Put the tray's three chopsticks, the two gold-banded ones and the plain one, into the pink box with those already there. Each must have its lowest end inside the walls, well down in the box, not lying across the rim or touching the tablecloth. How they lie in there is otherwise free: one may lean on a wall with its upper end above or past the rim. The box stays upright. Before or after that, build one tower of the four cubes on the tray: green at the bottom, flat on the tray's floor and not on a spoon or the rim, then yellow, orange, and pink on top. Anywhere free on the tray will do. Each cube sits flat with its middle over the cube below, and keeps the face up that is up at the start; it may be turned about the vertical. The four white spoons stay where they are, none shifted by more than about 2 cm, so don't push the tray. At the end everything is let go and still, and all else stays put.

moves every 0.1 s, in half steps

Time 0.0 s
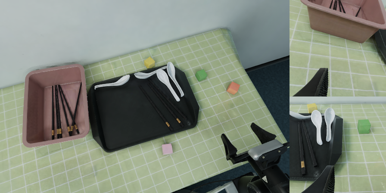C568 R572656284471533590594495533100 L440657234480538590592476530100

R486492503485494499460
R473484505473490498460
R459472513465486498465
R450470520461484496485
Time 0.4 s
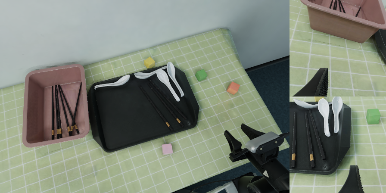C568 R568655285467548581592499538053 L440657234480538590592476530100

R439478526460484492495
R431486530461484490500
R429498531464488489500
R430506534467490486500
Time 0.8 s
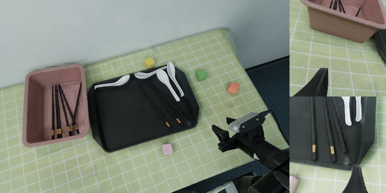C568 R558653288462565566589504546051 L440657234480538590592476530100

R431514532471492485500
R429518529474490484500
R430526523476492485500
R430530521478492483500
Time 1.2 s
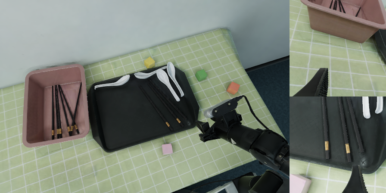C568 R545658293467580550586505550051 L440657234480538590592476530100

R434536518480492484500
R434540516481494482500
R436542512483494483500
R439544509485494484500
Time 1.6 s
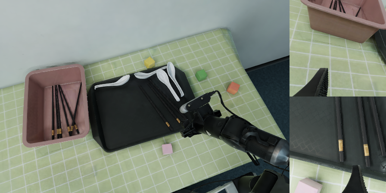C568 R534666294474589538585502553051 L440657234480538590592476530100

R461530507492496488500
R467528503493496491500
R467528503495496492500
R467528503495496490500
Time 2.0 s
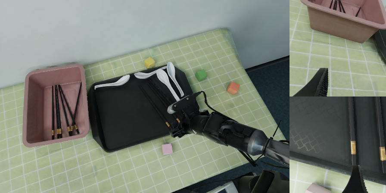C568 R528672294478592532583501555051 L440657234480538590592476530100

R475518504496496492500
R480514503498498493500
R482514502498498495500
R485514501498498495500
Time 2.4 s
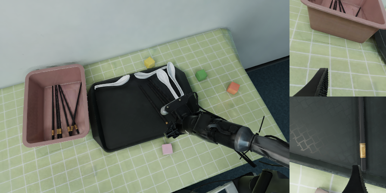C568 R525676294481594530583499556051 L440657234480538590592476530100

R487512501
R486510503500498496500
R484510503500498496500
R484510503500498496500
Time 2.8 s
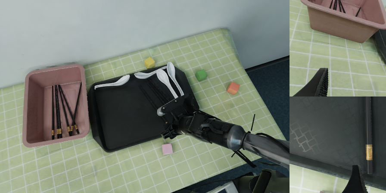C568 R523678294482594528583498556051 L440657234480538590592476531100

R489506502
R494502504
R496498505
R498498506
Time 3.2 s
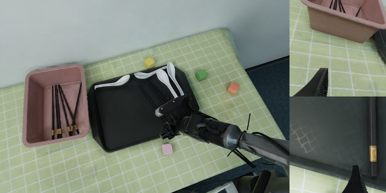C568 R522679293483595528582498557051 L440657234480538590592476531100

R498498506
R498498506
R499498504
hold
hold
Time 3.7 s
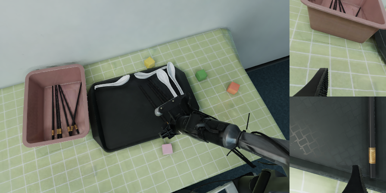C568 R522679294484595528582497557051 L440657234480538590592476530100

hold
R488510515498500499475 L505492504493506506460
R478520530498500499475 L509486505485512512460
R471530543500502500489 L514478509479518516460
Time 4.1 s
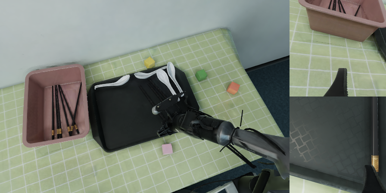C568 R520681296485595527582496557027 L441656234481541589594481528059

R469534548 L517476513477522517464
R471536543 L517478517477524517477
R477536534 L516478519476524519492
R487534523 L516480521477524517500
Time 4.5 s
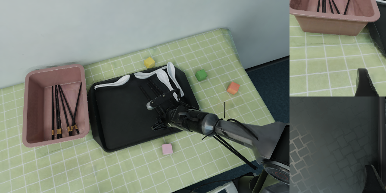C568 R516688302486595527582496556026 L443652237488551585598492518031

R492532516 L517482523477526517500
R494518511 L518484526477528517500
R497510507 L517484528477528517500
R503510503499502502474 L519486529479530516500
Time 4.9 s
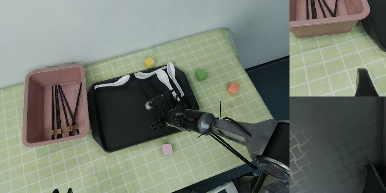C568 R515690303484595528582497557019 L446649241494560580600505504031

R503510503499502502474 L520488531481532512500
R504510501498502499488 L520490533481532510500
R504510500498502499494 L523490536481532510500
R495480496498500499494 L523492536484532509500
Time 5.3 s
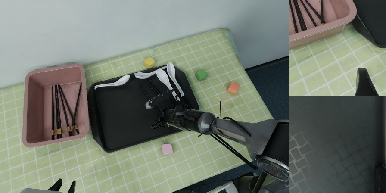C568 R515690303484595528582497557006 L448647246502568573598512486031

R488452491498498499494 L523494536484530509500
R488450491 L518498526489524507500
R481438489502482501494 L519500529490524505500
R473434488504466501494 L522502532487528506500
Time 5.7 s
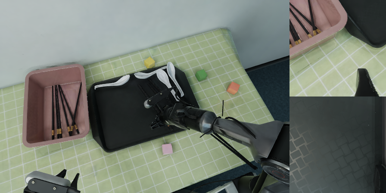C568 R514685303485595527580496560006 L450646251508573568595515472031

R469436486506454502494 L526502540485532505500
R469442486506452502494 L529502543485534505500
R473452486506450502494 L531506543487536506500
R475456486506450502494 L531510543488536504500
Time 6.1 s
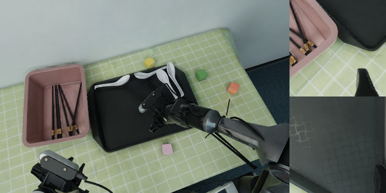C568 R510679300479595523561495579006 L453647258516579559587517454031

R475458486503450503494 L531512543488536504500
R476460489503450503494 L533514544489538502500
R479460492505450504494 L533516544490538503500
R480462490506450502494 L535520543491538501500
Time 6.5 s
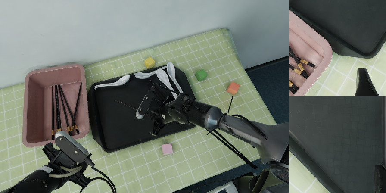C568 R507677298473595517537494593006 L456649266525583550575516436031

R480462490506452502494 L535522543492538499500
R480462490505452504494 L536524541492538499500
R480464490505452504494 L536526541493540497500
R480466490504450501494 L538530540494540498500
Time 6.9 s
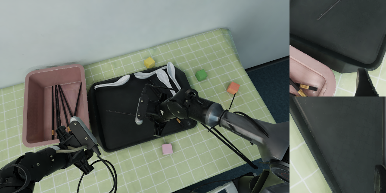C568 R505673297469594511511492599006 L460653274533585542561515422031

R481468489504452501494 L537532537495538496500
R483472489502456501494 L537530533495534496500
R486474491501466503494 L531524525495528496500
R488476491501472503494 L528518517498522495500
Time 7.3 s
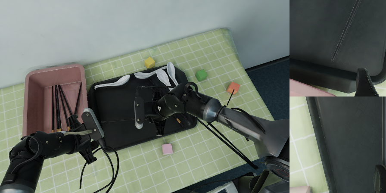C568 R503671296467594504488491599006 L464658279540585534546513412031

R490478492501476503494 L525516514498518495500
R490478492501478503494 L524514511498516495500
R492478493501480503494 L522512508498514495500
R492478493499482502494 L521512506496514494500
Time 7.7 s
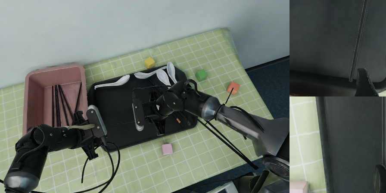C568 R502670295467594502478490597006 L465661282542585531541513410031

R493480495499486502494 L518508503496512494500
R492478493499480502494 L515504499497508497500
R488476491501472503494 L513500499497504497500
R490478492501476503494 L513500499
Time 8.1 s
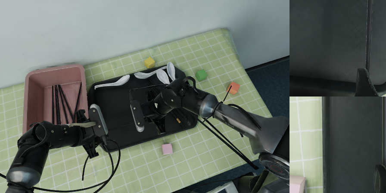C568 R501669295467594499468490594006 L466662282544585529537513408031

R494480493500486504494 L512500496
R496482494499494504494 L510502495
R496484494 L508502495
R498484495 L507500498
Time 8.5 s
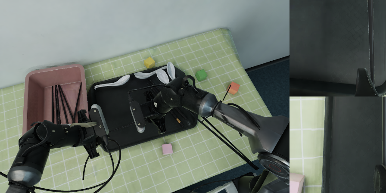C568 R501669295467594497462490592006 L467662282545585528536511408031

R498484495 L504500500
R497484497
R498486499
R498490499
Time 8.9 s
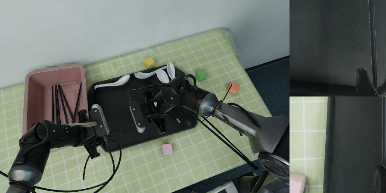C568 R500668295466594496462490592006 L467662282546585528536511407031

R500494500
hold
hold
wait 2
L511520506
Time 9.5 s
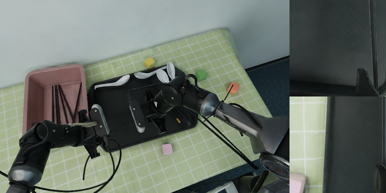C568 R500667295466594496462490592006 L468662282546585527536511407031

L521540512
L527554519
L528560523
L517542517
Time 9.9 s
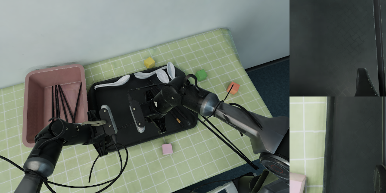C568 R500667295466594496462490592006 L473670284547585526535509407031

L505522510
L498508506504498501470
L497504503504498501470
L495504502504498501485
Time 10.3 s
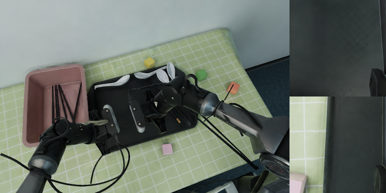C568 R501667294466594496462490592006 L473671285547584527536509407004

L496504500
L496504500
L496502500
R498500499500500500540 L496502500
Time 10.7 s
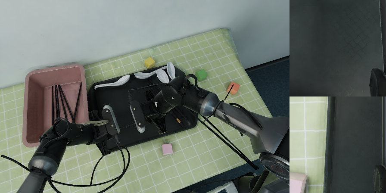C568 R501667294466594496462490592012 L474671285547584527536510407004

R498500499500500500540 L496502500
R498500499500500500533
R500500500500500500513 L499496502
L499496502
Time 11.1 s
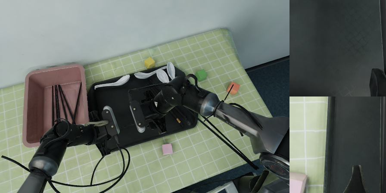C568 R501667294466594496462490592049 L473672285546584528536511407004

L499496502
L499496502
L501496503
R522496508500504500500 L481480495
R547492517 L461464485
R563498519498520499500 L444452479
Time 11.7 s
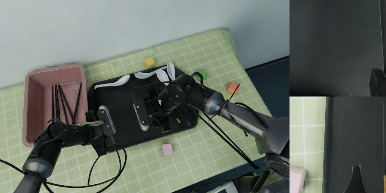C568 R504665296465594497464489593049 L469669284545584529537512408004

R569508515496532499500 L440450473498498499496
R559516507496542500500 L434458482496486499496
R548518509497548501500 L431468489497474497496
R538518508497550501500 L433482503496464494496
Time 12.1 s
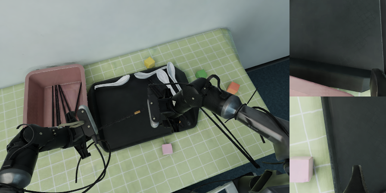C568 R513667296466594502485492598049 L457663283542584533546512412004

R535520509497550501500 L437492509496456494496
R536522507497548501500 L442500513494452493496
R536522507497548501500 L441502516496450494496
R534522506498550499500 L439504520498448495496
